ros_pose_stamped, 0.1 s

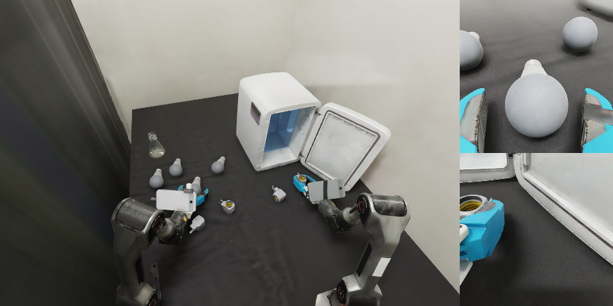R 500 -294 23, 94 11 -33, 12 -99 0, 35. L 433 202 24, 92 -15 -36, -16 -99 -1, 98. Camera -130 76 869, 68 -3 -73, -2 -100 3
right_pose: {position: {x: 0.4996, y: -0.2937, z: 0.0229}, orientation: {x: -0.814, y: -0.048, z: -0.578, w: 0.035}}
right_gripper: {position: 0.0355}
left_pose: {position: {x: 0.4328, y: 0.2025, z: 0.0243}, orientation: {x: 0.821, y: -0.069, z: 0.565, w: 0.042}}
left_gripper: {position: 0.0984}

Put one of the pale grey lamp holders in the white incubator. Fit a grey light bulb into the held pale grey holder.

right_gripper: {position: 0.0000}
left_pose: {position: {x: 0.4318, y: 0.2029, z: 0.0269}, orientation: {x: 0.819, y: -0.067, z: 0.568, w: 0.042}}
left_gripper: {position: 0.0578}
